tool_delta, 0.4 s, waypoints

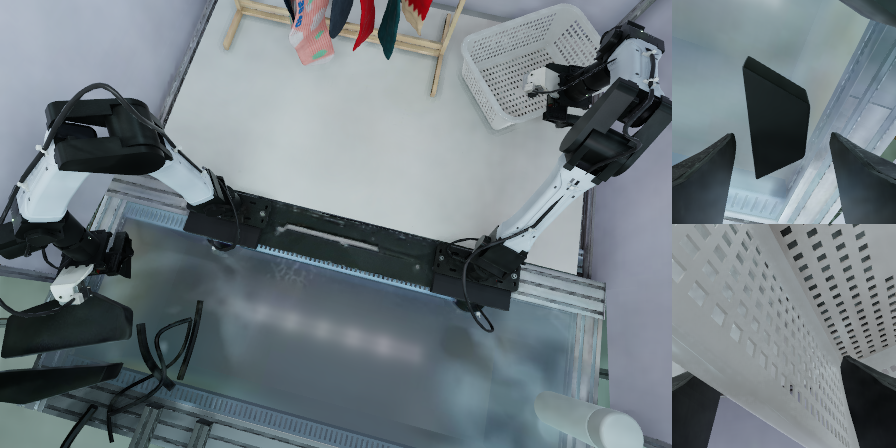R 575 801 524, -13 98 18, 9 -16 98, 88. L -502 835 149, 4 94 -33, -99 0 -11, 70. Camera 874, 1 96 26, 100 -1 0

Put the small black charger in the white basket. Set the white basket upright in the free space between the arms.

R500500500 L491495521503499499499
